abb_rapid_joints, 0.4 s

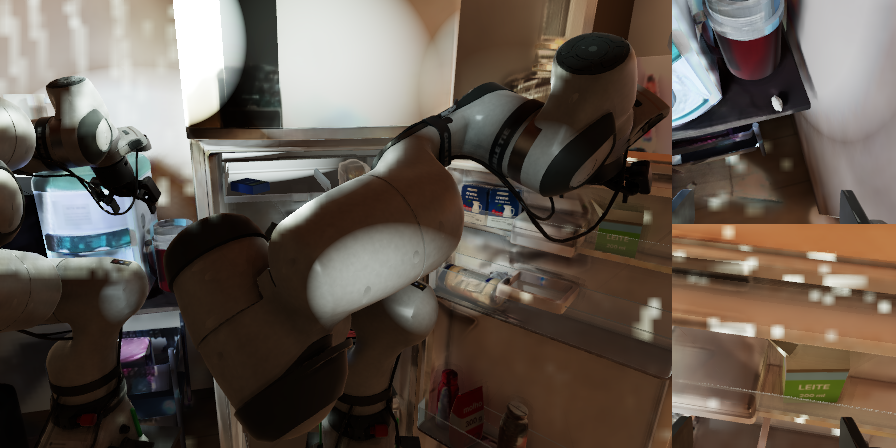R joints -31 -79 -43 -149 -25 127 -27, 92 -645 634, 66 -45 -61, -54 -84 4, 89. L joints 7 -64 4 -163 -2 128 10, 352 303 518, 50 -1 -87, 0 -100 2, 89. Camera -643 -238 812, 95 4 -30, 5 -100 0
T_ROB_R: MoveAbsJ [-31.3,-79.3,-43.2,-148.8,-25.0,127.3,-26.8], vmax, fine, tool0;
T_ROB_R: g_MoveTo 89.2;
T_ROB_L: MoveAbsJ [7.4,-63.8,4.2,-162.8,-2.2,127.9,9.9], vmax, fine, tool0;
T_ROB_L: g_MoveTo 88.8;

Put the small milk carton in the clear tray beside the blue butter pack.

T_ROB_R: MoveAbsJ [-27.8,-75.6,-50.1,-149.9,-28.2,137.6,-26.0], vmax, fine, tool0;
T_ROB_R: g_MoveTo 88.7;
T_ROB_L: g_MoveTo 88.9;
